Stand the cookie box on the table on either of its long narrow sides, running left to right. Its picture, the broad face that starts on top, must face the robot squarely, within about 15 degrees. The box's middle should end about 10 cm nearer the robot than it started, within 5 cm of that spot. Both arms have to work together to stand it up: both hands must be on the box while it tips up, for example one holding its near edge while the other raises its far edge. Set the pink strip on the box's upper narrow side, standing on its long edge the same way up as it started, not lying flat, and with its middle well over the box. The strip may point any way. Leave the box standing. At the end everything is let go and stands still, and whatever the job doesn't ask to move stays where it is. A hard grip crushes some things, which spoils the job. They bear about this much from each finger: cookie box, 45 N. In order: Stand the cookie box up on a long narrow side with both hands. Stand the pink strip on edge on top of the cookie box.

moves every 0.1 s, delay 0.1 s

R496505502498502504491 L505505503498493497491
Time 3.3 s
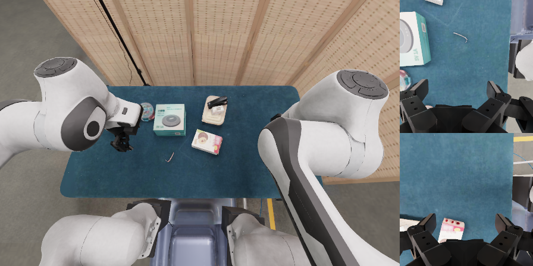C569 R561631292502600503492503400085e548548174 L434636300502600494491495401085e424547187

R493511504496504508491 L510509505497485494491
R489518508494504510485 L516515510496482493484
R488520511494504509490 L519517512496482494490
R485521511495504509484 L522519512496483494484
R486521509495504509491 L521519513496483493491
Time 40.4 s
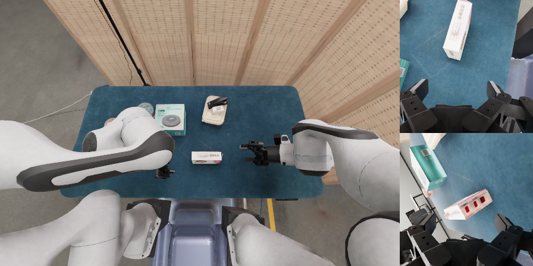C569 R547675294418555515543577452085e561542225 L468659282539592508521500402085e388551232

done
